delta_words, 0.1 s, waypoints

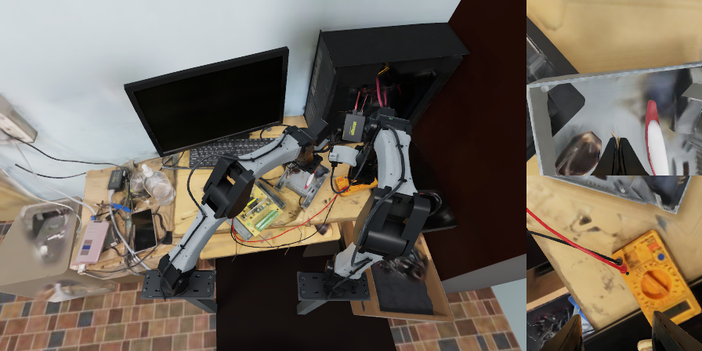R 287 732 434, -7 99 8, 29 -6 96, 44. L 165 826 536, 24 92 30, 78 0 -63, 3. Camera 893, 1 86 51, 100 -2 0

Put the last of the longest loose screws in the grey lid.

R right 0 tipaway 0 open 1 L right 10 down 25 away 11 tipaway 1 tipright 1 close 2
